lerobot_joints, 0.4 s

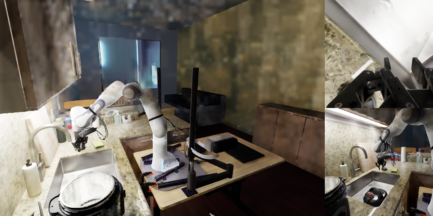R joints -23 21 -3 -112 2 134 19, 554 -279 214, 1 -2 -100, 71 70 0, 36. Camera 448 1038 834, -40 -89 -24, -91 41 0
{"j1.pos": -23.3, "j2.pos": 20.7, "j3.pos": -3.5, "j4.pos": -112.0, "j5.pos": 1.6, "j6.pos": 134.3, "j7.pos": 18.7, "grip.pos": 41}

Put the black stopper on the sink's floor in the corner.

{"j1.pos": -28.5, "j2.pos": 36.2, "j3.pos": -5.4, "j4.pos": -84.5, "j5.pos": 4.6, "j6.pos": 120.9, "j7.pos": 19.1, "grip.pos": 42}
